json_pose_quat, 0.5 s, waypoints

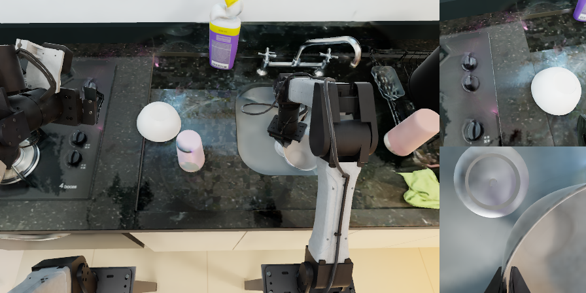R 400 -271 94, -13 -19 -97, -49 -84 23, 6. L 346 252 406, 75 -11 -65, -15 -99 -1, 98. Camera -5 -8 870, 45 -6 -89, -2 -100 5
{"right": {"position": [0.400, -0.271, 0.094], "rotation": [0.111, 0.959, -0.259, -0.038], "gripper": 0.006}, "left": {"position": [0.346, 0.252, 0.406], "rotation": [0.027, 0.906, -0.069, 0.418], "gripper": 0.098}}

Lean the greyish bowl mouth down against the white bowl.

{"right": {"position": [0.441, -0.186, 0.241], "rotation": [-0.201, 0.949, -0.241, 0.031], "gripper": 0.000}, "left": {"position": [0.346, 0.251, 0.405], "rotation": [0.026, 0.906, -0.070, 0.418]}}
